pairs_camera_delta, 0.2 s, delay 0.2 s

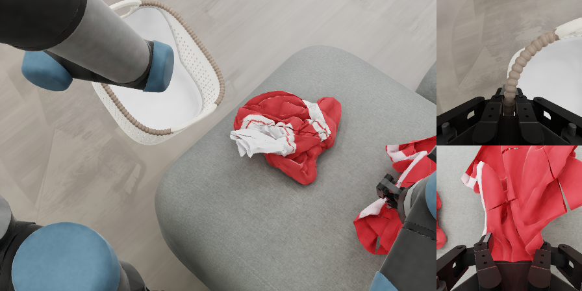R 297 107 764, 17 20 97, 74 62 -25, 49. L -266 -168 1019, -14 29 95, 87 -42 26, 7. Camera 812, 0 -49 -87

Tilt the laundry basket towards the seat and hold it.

R: position x=+3 y=+22 z=+32 rotation rx=-0.2 ry=+0.0 rz=+0.3 grip=+36 | L: position x=+1 y=+0 z=+0 grip=-7
